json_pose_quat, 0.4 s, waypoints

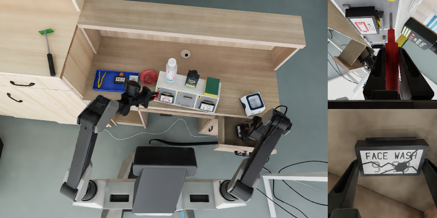R 302 -496 -99, 30 -3 -95, -94 -17 -29, 76. L 450 17 116, 41 -75 -51, 61 -19 77, 16. Camera 54 -10 1018, 33 -1 -94, 0 -100 1
{"right": {"position": [0.302, -0.496, -0.099], "rotation": [0.088, -0.753, 0.640, -0.127], "gripper": 0.076}, "left": {"position": [0.450, 0.017, 0.116], "rotation": [0.494, 0.770, 0.403, 0.010], "gripper": 0.016}}

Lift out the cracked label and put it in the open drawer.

{"right": {"position": [0.302, -0.495, -0.102], "rotation": [0.089, -0.755, 0.638, -0.125], "gripper": 0.092}, "left": {"rotation": [0.494, 0.770, 0.403, 0.011], "gripper": 0.000}}
